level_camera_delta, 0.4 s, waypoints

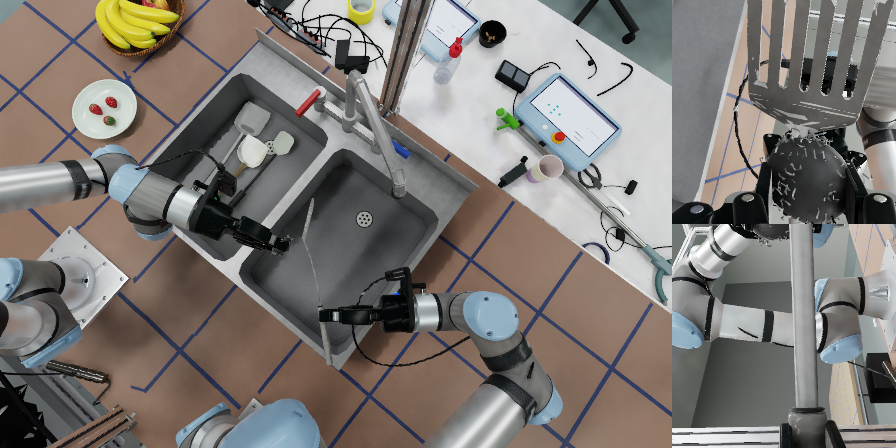R -25 683 -63, -100 -5 -2, -5 100 -1, 20. L -115 667 73, 90 25 -36, 29 -95 7, 39. Camera 976, -1 98 18, 100 1 0

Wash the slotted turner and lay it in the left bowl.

R500499500499501509480 L506501505502502493461
